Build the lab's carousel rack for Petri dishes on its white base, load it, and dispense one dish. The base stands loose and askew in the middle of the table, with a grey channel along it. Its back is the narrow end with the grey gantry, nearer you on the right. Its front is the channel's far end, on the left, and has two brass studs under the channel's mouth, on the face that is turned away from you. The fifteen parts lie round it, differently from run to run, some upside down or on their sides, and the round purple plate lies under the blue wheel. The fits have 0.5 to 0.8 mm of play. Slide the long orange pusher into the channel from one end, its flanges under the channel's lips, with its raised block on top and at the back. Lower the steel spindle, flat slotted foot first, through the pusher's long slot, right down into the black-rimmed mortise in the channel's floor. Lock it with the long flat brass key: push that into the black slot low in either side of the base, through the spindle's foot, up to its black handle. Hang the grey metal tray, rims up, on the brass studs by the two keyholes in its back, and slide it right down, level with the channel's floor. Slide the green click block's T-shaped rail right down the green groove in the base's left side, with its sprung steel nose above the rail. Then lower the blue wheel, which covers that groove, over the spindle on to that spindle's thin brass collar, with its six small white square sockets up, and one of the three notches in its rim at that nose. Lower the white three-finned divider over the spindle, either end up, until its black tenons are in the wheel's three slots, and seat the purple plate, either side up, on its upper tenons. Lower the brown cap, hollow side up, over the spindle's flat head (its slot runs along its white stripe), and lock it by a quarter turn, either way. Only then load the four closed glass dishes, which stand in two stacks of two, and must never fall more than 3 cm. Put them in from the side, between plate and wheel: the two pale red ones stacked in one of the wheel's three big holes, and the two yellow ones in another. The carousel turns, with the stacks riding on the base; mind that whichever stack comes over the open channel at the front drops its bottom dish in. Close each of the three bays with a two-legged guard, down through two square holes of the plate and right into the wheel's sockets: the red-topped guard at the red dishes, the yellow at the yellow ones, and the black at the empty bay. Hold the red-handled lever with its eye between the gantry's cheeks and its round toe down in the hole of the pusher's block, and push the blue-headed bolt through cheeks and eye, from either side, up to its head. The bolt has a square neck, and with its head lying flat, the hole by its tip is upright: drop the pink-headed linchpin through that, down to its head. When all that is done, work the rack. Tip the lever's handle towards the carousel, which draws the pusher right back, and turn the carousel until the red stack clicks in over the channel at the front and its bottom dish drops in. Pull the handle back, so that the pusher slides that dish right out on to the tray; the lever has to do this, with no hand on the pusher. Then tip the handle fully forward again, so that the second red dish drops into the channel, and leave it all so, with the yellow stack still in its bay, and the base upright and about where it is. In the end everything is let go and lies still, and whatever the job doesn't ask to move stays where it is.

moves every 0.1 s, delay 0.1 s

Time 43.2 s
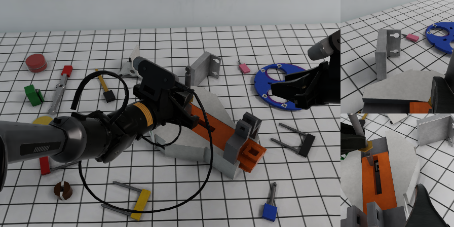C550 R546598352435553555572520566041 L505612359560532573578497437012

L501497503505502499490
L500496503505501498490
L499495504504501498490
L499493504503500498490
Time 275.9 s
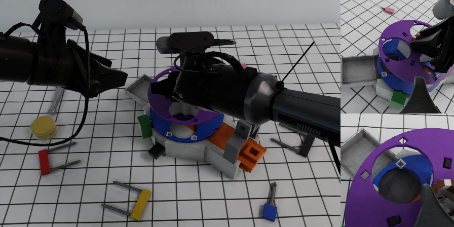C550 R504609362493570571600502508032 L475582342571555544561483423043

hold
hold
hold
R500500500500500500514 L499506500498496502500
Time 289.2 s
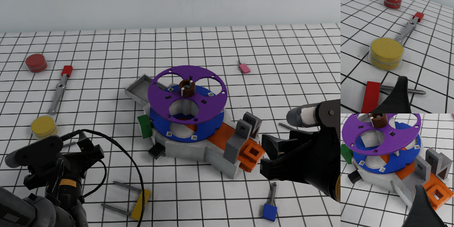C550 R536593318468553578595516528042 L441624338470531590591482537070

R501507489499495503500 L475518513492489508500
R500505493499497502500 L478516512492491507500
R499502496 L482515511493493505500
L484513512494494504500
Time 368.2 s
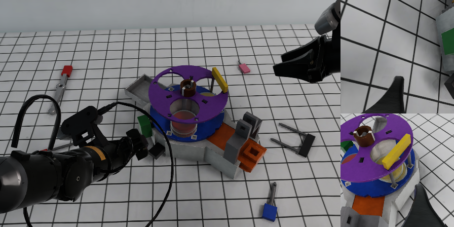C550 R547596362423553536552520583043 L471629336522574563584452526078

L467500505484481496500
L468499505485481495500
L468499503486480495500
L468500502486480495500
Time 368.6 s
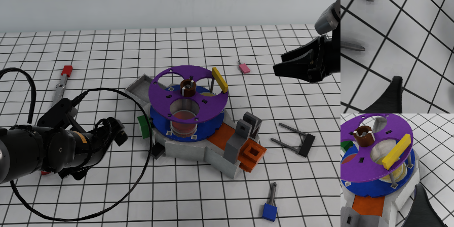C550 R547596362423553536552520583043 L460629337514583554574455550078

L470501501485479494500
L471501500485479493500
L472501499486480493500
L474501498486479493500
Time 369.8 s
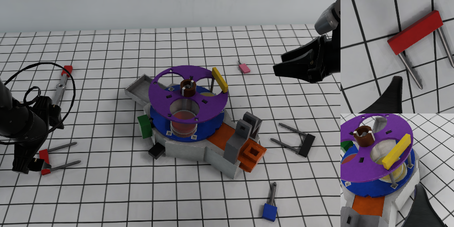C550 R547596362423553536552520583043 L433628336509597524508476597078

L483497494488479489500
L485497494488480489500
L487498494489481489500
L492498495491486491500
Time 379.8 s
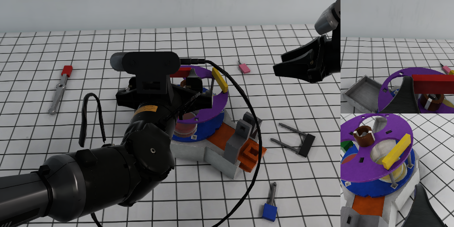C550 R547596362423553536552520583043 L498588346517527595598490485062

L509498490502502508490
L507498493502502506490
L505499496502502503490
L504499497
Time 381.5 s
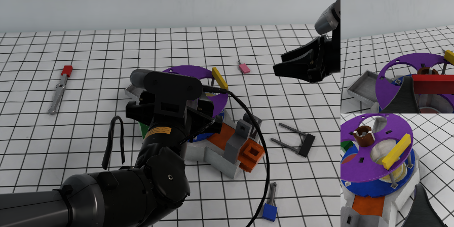C550 R547596362423553536552520583043 L501592342517527595598503482062

L501495501
L501496501
L501498501
L500500500
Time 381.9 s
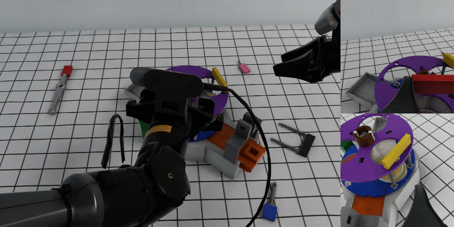C550 R547596362423553536552520583043 L501591342517527595598503482062

hold
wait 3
L500503501499500500505
L501505501498500500500
L501505501
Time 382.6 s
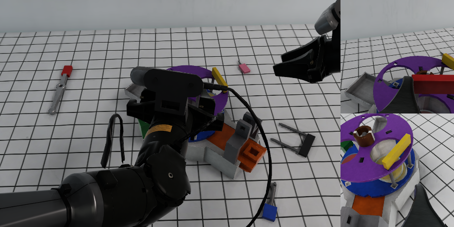C550 R547596362423553536552520583043 L502591342518527595598502481062

L501503501
L500504501
L499506501
L499507501
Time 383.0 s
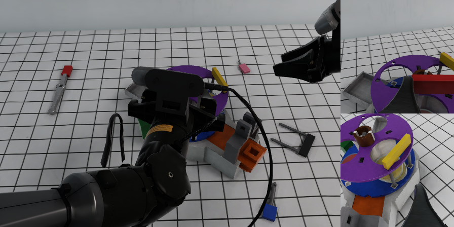C550 R547596362423553536552520583043 L502591342519527594598501480062

L499508501
L499510501
L499511501
L498513501
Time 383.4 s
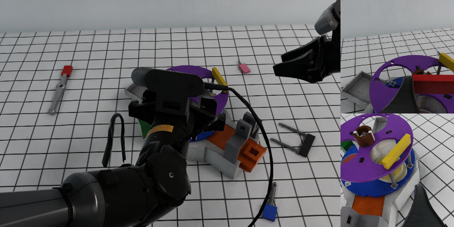C550 R547596362423553536552520583043 L502592342519527594598500480062

L497515501
L497517500
L496516500
L496514500
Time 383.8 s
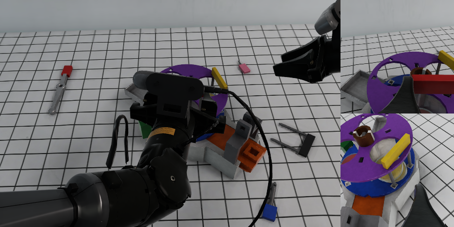C550 R547596362423553536552520583043 L503593343520527594598499480062

L496513500499498503500
L495512500499498503500
L495512500499498503500
L495512500498499503500
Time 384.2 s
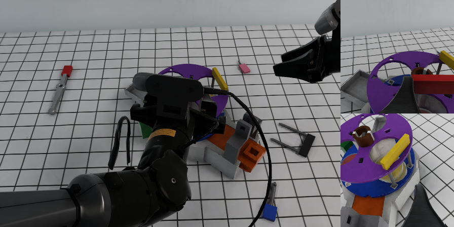C550 R547596362423553536552520583043 L503594343519526595598499480062

L496512500498499503500
L497512499498499503500
L497511499498499503500
L498510499498500503500
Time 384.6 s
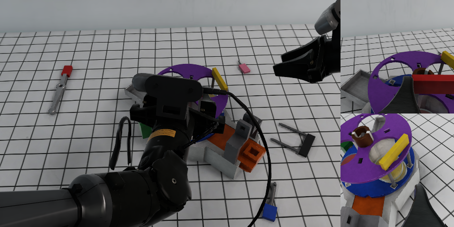C550 R547596362423553536552520583043 L502594343518526595598499481062

L498509499
L498509498
L498508499
L499508499
L499507499
L499507499
L499507499
L499507499
L499507499
L499507499
L499507499
L499507499
L499507499
L499507499
L498503496
L497499494
L496495492498499502500
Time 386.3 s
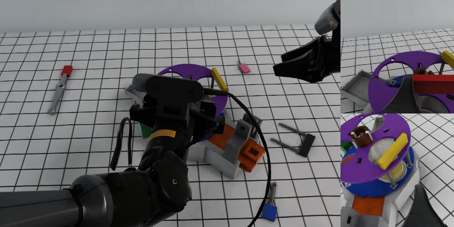C550 R547596362423553536552520583043 L502594343518526595598501481062

L496492491
L498493493
L500488497
L500485499502499496500
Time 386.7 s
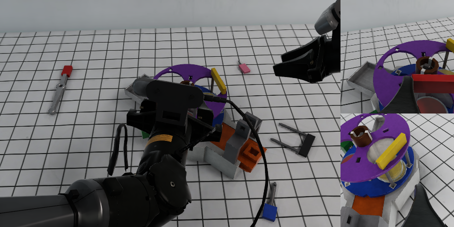C550 R547596362423553536552520583043 L501596340516531594598505481062

L500482500503499495500
L500481501503499495500
L499481501504499495500
L500482501503499495500
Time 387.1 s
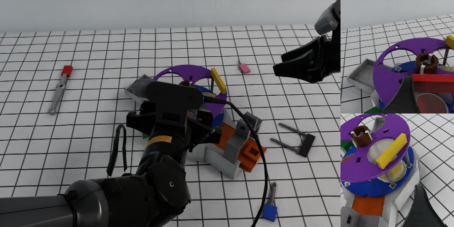C550 R547596362423553536552520583043 L501597340516532593598505481062

L500485502503499496500
L500488502503499497500
L501491502502499498500
L501493502
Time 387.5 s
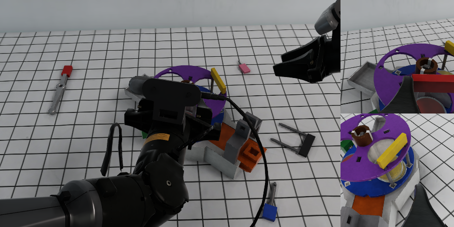C550 R547596362423553536552520583043 L500595340516531594598503482062

L501494502
L501495501
L501498501
hold
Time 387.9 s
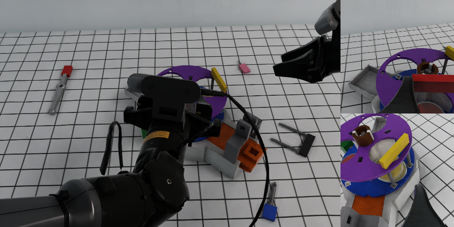C550 R547596362423553536552520583043 L500593340515529595599502483062

L502501499
L502502499
L502502499
L502501499
L502501499
L502501499
L502501499
L502501499
L501501500
L500501501498500500500
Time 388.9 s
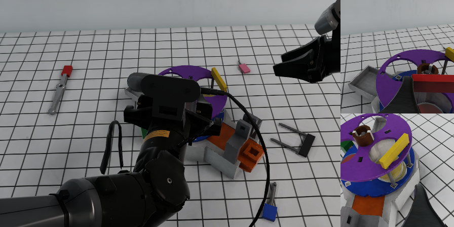C550 R547596362423553536552520583043 L500593340516529594599502483062

L500502502497500500500
L500501502497500501500
L498501502497500501500
L498500503497499501500
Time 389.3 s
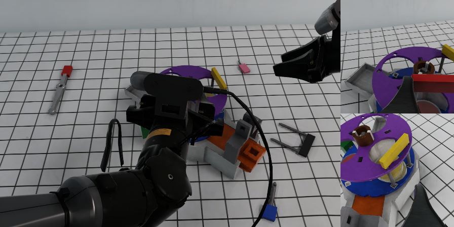C550 R547596362423553536552520583043 L501593340517532593598502482062

L497500503
L497500503497499500500
L497501503497499500500
L497500503497499500500
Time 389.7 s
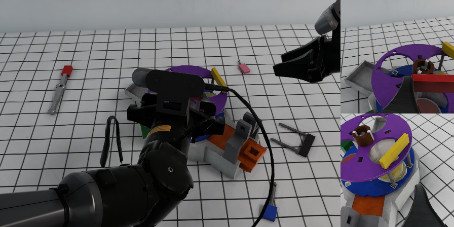C550 R547596362423553536552520583043 L502593341516535592598501482062

L497500503
L497500503497500500500
L498500503
L498500502497500500500
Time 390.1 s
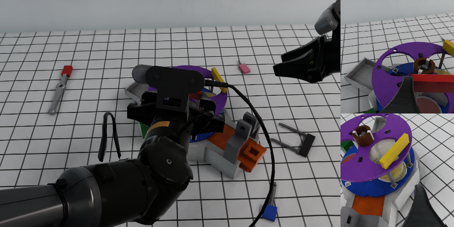C550 R547596362423553536552520583043 L501593341516538591598501482062

L498500502
L498500502497499500500
L499499502
L499499502497500500500
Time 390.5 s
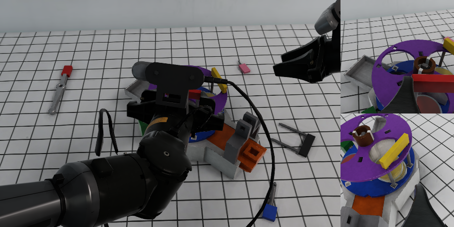C550 R547596362423553536552520583043 L501593341516540590598500482062

L499500502
L498500502
L498502501
L498503501
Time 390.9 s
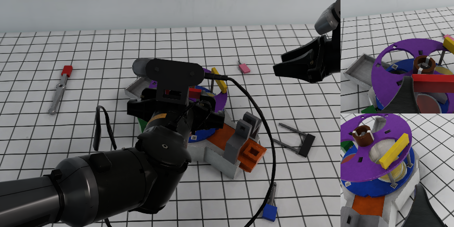C550 R547596362423553536552520583043 L501593342516541590598500482062

L499504500
L500504499
L499504500
L497504500
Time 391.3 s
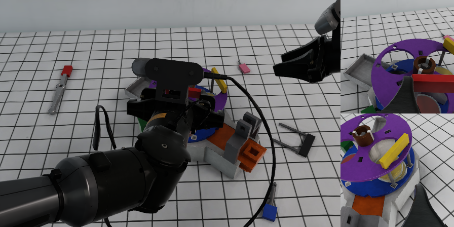C550 R547596362423553536552520583043 L501593342516541590598500482062

L496505502
L497505502
L500505501
L501506499
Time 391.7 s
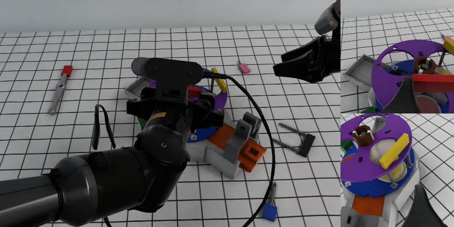C550 R547596362423553536552520583043 L501593342517541590598499482062

L500506498
L498506497
L497506499
L495506501
L498505502
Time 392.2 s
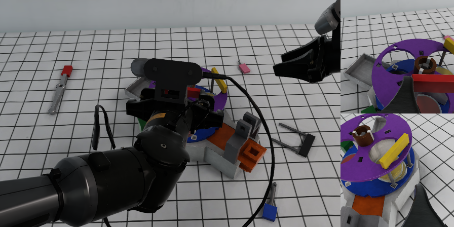C550 R547596362423553536552520583043 L501593342516541590598499482062

L500505502
L500508501
L500511499
L500511499
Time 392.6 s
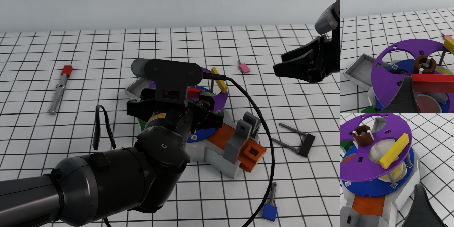C550 R547596362423553536552520583043 L501594342517541590598499482062

L498511499
L498510499
L498509499
L498509499
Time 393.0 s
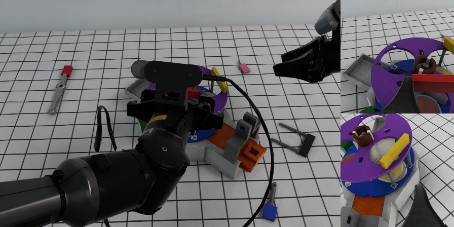C550 R547596362423553536552520583043 L501594342517540590598499482062

L498509500
L498508500
L499505500
L499503500
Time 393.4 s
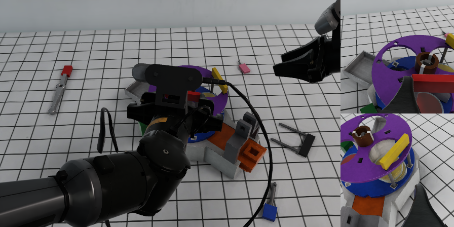C550 R547596362423553536552520583043 L501596342516541590598500482062

hold
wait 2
L499505500
L500511500
L500517500
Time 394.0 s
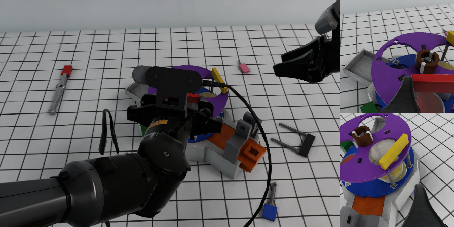C550 R547596362423553536552520583043 L501597342516542589598500482062

L500519501
L500518501501499500500
L500515501
L500512501
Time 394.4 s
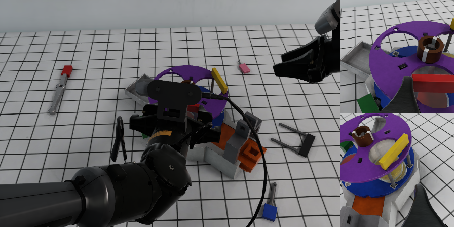C550 R547596362423553536552520583043 L501605342516542589598501482062

L500509500
L500507500
L500505500
L500504500
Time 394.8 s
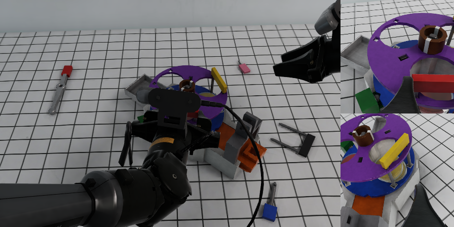C550 R547596362423553536552520583043 L501608342516542590598500483062

L500503500
L500503500
L500503500
L500504500
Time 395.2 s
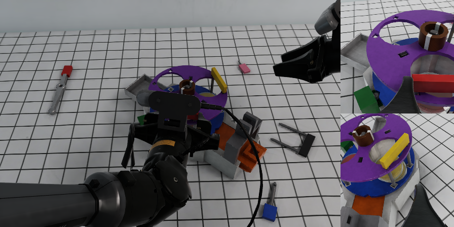C550 R547596362423553536552520583043 L501609342516542590598500483062

L500503500
L500502500
L500502500
L500502500
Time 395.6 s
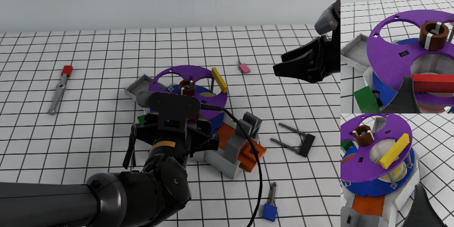C550 R547596362423553536552520583043 L501609342515541590599500483062

L500502500
L500502500
L500502500
L500502500
hold
L500502499
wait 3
L500502500500500500514
